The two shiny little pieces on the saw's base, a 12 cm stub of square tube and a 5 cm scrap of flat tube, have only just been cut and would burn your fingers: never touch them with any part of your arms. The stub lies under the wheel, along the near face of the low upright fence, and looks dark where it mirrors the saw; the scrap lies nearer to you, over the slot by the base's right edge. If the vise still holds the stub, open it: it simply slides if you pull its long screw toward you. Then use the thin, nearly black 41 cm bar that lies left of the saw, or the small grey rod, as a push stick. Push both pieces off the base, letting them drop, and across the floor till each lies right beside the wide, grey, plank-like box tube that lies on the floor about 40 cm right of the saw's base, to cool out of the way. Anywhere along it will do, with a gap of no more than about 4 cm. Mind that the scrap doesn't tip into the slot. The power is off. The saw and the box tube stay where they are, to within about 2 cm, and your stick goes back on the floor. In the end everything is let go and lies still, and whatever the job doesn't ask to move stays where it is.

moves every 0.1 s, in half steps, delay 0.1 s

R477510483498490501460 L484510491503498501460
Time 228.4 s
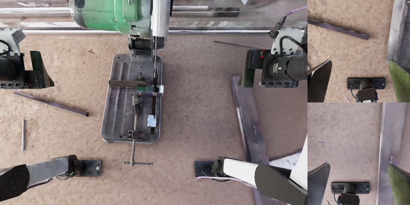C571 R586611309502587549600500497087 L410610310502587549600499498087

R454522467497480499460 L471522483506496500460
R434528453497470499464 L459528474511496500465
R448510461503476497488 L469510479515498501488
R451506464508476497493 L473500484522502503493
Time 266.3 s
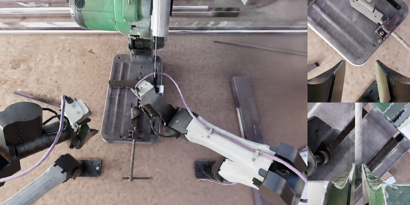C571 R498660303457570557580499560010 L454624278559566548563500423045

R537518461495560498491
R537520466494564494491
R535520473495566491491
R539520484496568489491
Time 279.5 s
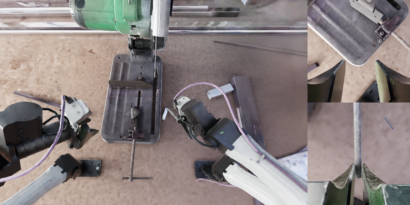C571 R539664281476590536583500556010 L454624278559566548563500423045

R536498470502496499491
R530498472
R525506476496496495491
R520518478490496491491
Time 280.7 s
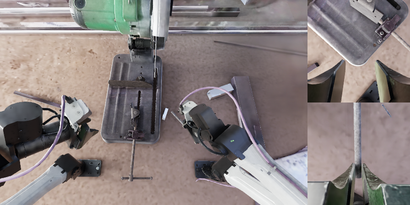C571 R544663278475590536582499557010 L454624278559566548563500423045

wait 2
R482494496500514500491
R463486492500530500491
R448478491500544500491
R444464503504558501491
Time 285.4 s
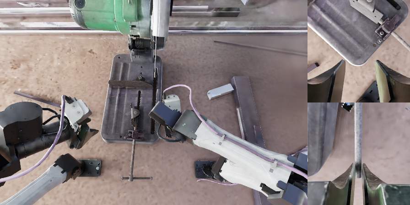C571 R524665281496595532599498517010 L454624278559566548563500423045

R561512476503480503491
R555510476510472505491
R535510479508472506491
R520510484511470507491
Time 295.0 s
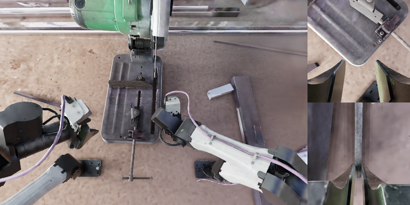C571 R523679289495587550599499512010 L454624278559566548563500423045

hold
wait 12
R510500499500508500491
R519500500500518500491
R531500497499528498491
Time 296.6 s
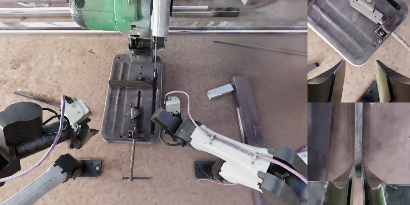C571 R523679289495586550599499511010 L454624278559566548563500423045

R543500495499538498491
R555500493499542496491
R562498490499544496491
R582498486499536496491
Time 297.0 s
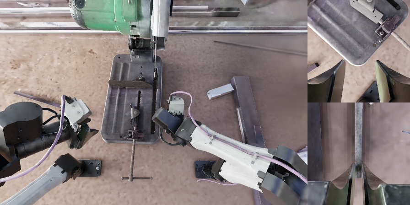C571 R526679289501586550600500498010 L454624278559566548563500423045

R601496481499526496491
R589496481499516496491
R588496479498508494491
R587500477498502494491
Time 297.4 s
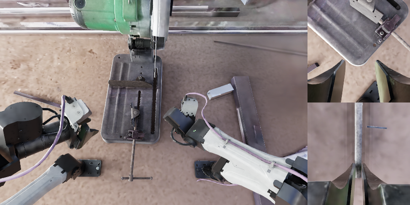C571 R537679288507586550599501484010 L454624278559566548563500423045

R581502477496500495491
R582502475494496496491
R581506471492492496491
R570508469490492497491
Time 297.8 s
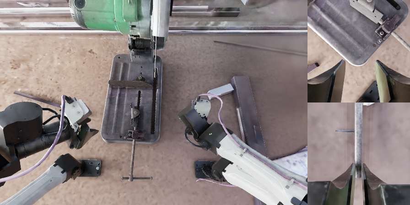C571 R550678288510585553598501480010 L454624278559566548563500423045

R568510465490492497491
R566510464489492498491
R572510464489496500491
R571508462489498500491
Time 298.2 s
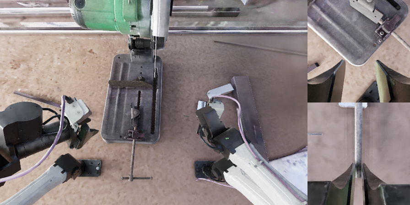C571 R562677286513584552597500477010 L454624278559566548563500423045

R564510460490498501491
R560512460490496501491
R558512460491496503491
R554512462491496505491
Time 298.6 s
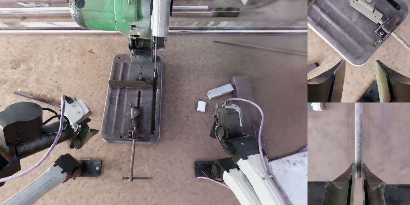C571 R576677282518584550595498469010 L454624278559566548563500423045

R552510462492494507491
R549510464494492506491
R536510470496490508491
R524508477498486507491
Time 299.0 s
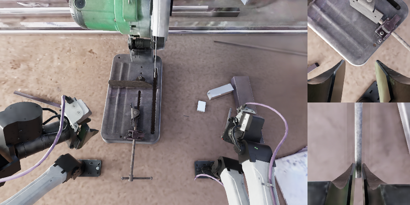C571 R589677277524585547592496460010 L454624278559566548563500423045

R510508486501484508491
R503506490501484508491
R484508502505480507491
R471508508506478506491
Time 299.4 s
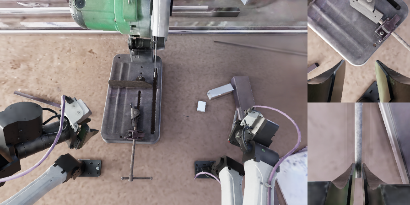C571 R594677275523586546592496461010 L454624278559566548563500423045

R461510516508474506491
R456506524513472506491
R457504528515474505491
R465500527517478505491
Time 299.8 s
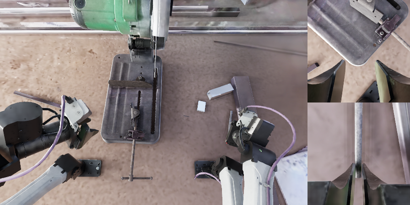C571 R591679275519586547595496470010 L454624278559566548563500423045

R471502525517484505491
R474504522517486505491
R473510518515486505491
R475508520515488505491
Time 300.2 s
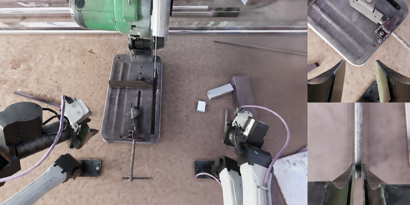C571 R588681276516584551597496476010 L454624278559566548563500423045

R477506519515488505491
R480502520515490505491
R483500517513492506491
R482498515511494507491
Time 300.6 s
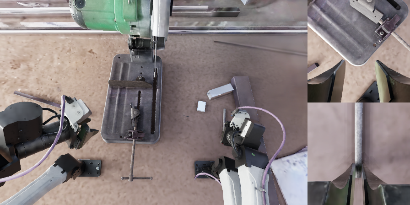C571 R587682277515583553598496479010 L454624278559566548563500423045

R484496514511494507491
R484496514509494507491
R486496514509496507491
R488496513509496507491
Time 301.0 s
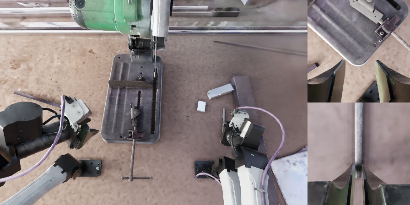C571 R587682277514583555598496480010 L454624278559566548563500423045

R489496510506496506491
R492498507506498504491
R497498503
hold
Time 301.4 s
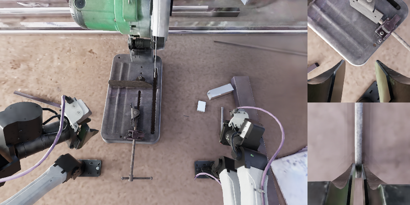C571 R585682279511581558598500482010 L454624278559566548563500423045

hold
hold
hold
R483462500490500501491
R464424500480500503491
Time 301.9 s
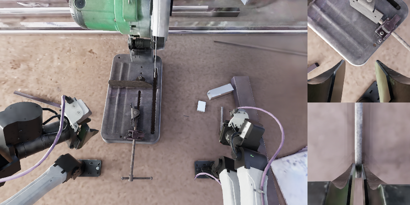C571 R584682279510581558598501482010 L454624278559566548563500423045

R443422508479502501491
R440442511482510498491
R452482496482518496491
R458496496481524494491
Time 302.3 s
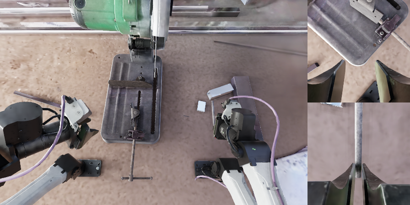C571 R571672283500584554600504493010 L454624278559566548563500423045

R458490513488528491491
R463484522495524491491
R457482528499524492491
R453482536502524493491
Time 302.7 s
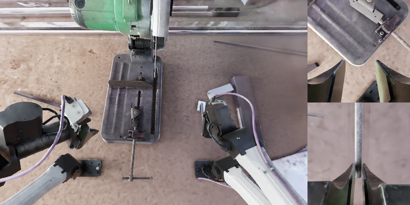C571 R561673282502590544599503489010 L454624278559566548563500423045

R452478538506520492491
R457488541506518494491
R469496539504518494491
R477502536504516494491
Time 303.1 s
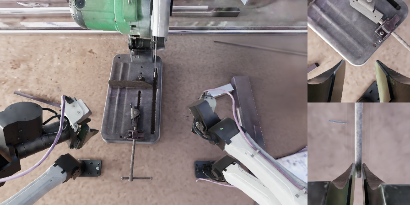C571 R551674286504591542599503485010 L454624278559566548563500423045

R492506531502512495491
R502508525504508494491
R511508519504506492491
R514510514501504491491
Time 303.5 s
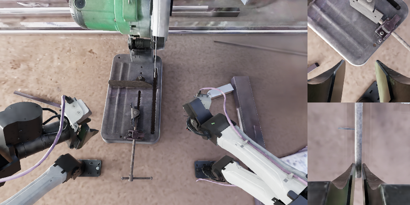C571 R547676288504591541598504482010 L454624278559566548563500423045

R519516506497504491491
R523520498493504487491
R525522493492504488491
R526524489491502486491
